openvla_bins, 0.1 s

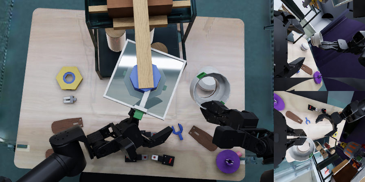R 210 51 1029, -46 -29 84, 19 -95 -23, 6. L 105 66 1077, 86 -46 22, 33 84 44, 107. Camera 1206, 0 -20 -98

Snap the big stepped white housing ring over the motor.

123 132 129 134 123 125 0 127 128 128 128 128 128 253
